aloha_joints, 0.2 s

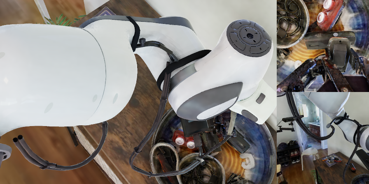R joints -29 45 11 -91 -13 136 18, 656 -245 82, 0 -2 -100, 52 85 -2, 36. Camera 316 -385 950, 27 32 -91, 77 -64 0
[-0.511, 0.788, 0.187, -1.589, -0.219, 2.377, 0.318, 0.41]

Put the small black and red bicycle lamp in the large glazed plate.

[-0.537, 0.836, 0.208, -1.519, -0.204, 2.340, 0.253, 0.00]
